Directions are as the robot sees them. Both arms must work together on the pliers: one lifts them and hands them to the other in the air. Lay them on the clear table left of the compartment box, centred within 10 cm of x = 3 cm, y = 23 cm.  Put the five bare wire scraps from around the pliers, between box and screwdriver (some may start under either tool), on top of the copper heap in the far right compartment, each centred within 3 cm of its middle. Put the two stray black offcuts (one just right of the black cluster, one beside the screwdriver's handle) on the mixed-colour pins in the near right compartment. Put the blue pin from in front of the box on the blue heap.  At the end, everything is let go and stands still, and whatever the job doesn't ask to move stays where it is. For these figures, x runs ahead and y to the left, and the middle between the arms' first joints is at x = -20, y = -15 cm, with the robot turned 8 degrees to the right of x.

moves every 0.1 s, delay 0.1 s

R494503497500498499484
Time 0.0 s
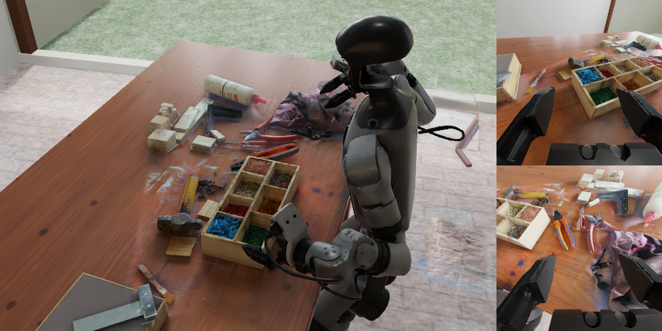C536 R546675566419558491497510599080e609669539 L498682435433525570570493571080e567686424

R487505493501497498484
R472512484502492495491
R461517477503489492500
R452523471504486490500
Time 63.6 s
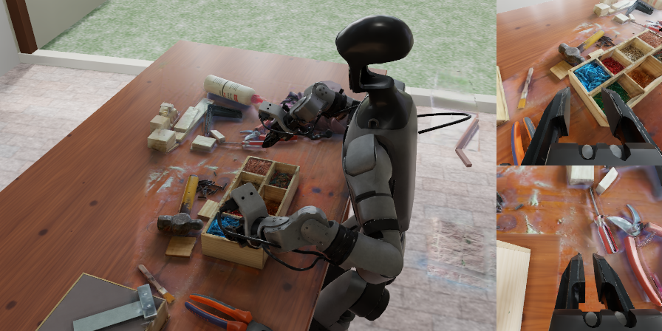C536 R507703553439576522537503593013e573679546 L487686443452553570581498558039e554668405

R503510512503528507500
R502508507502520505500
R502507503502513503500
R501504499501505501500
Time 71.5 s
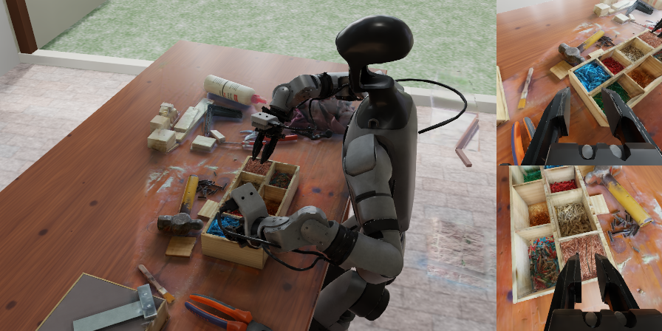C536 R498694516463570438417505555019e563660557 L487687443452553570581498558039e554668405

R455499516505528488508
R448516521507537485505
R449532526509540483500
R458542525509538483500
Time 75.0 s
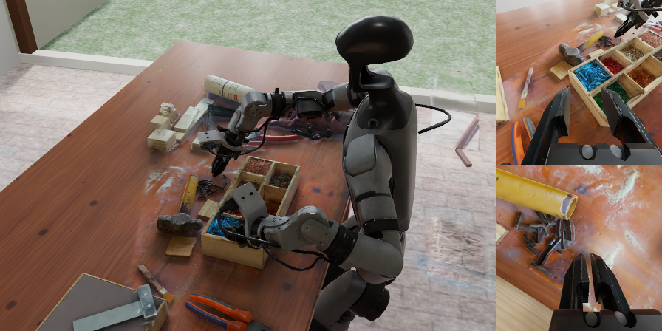C536 R470712529455588485477505597008e535661533 L487687443452553570581498558039e554668405

R504491501
R505483499
R504475497
R503473491498500503500
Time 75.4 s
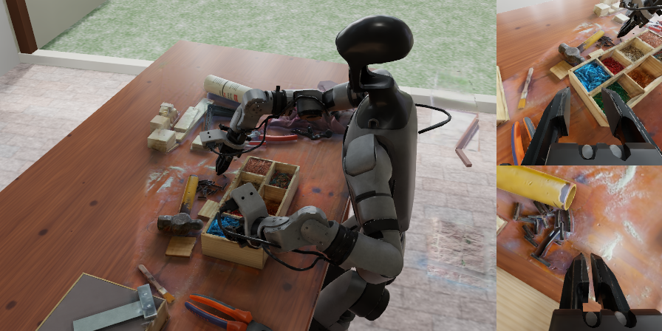C536 R473711530459590486478504597008e535661534 L487687443452553570581498558039e554668405

R505476488498500503500
R503484490498500503500
R500490495
R497493496
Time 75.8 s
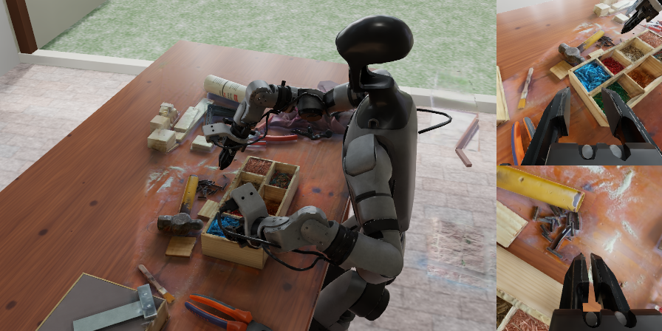C536 R475705528458590486478504597008e536661535 L487687443452553570581498558040e554668405

R496495497
R496495497
R496495497
R496495497
R497496498
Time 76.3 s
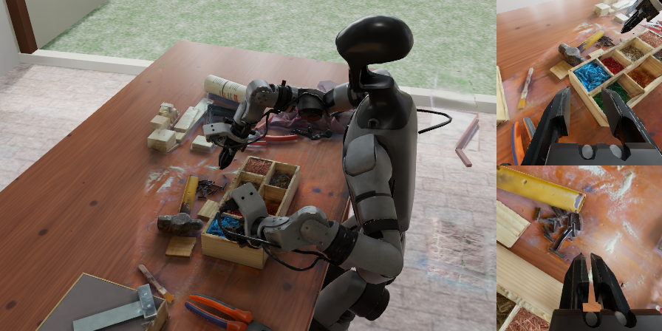C536 R475705527457589486478505597008e536661535 L487687443452553570581498558040e554668405

R498497499
R499498500
hold
hold
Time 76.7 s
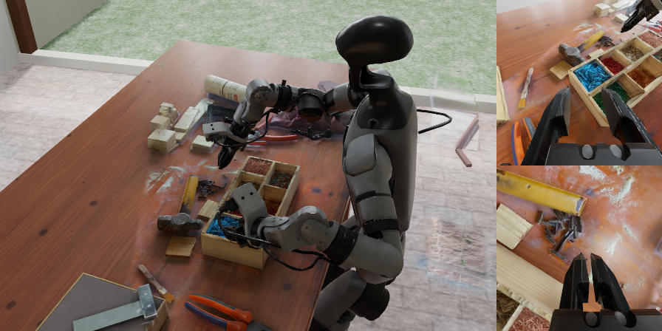C536 R475704527456589485477506597008e536661535 L487687443452553570581498558040e554668405

hold
hold
R500500501502496499500
R501501500503492499500
R502503501507482498500
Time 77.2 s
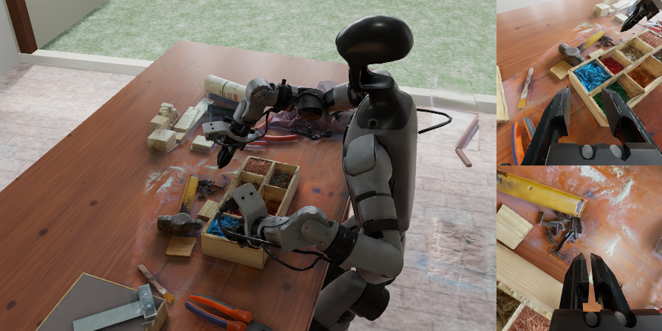C536 R474703527456589485477505597008e536661535 L487687443452553570581498558040e554668405

R504507501509474497500
R504508502512469497500
R507511501512467496500
R507510503513466496500
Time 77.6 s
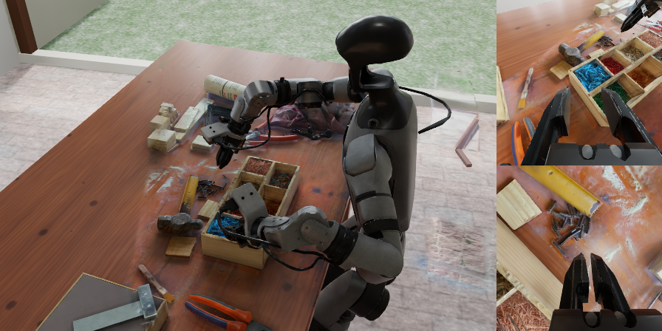C536 R474703524463591479447498585008e535654538 L487687443452553570581498558040e554668405

R506509505513465496500
R505509505513465497500
R504508506513466497500
R504507506513466497500
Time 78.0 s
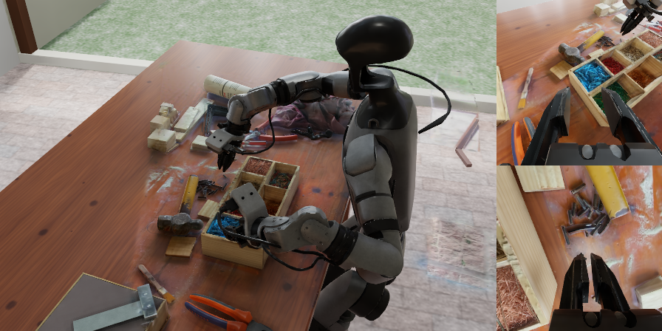C536 R475705522475594478417491555008e534651538 L487687443452553570581498558040e554668405

R503506507513466497500
R503506505513466497512
R503505506513466498512
R503505507512469498507
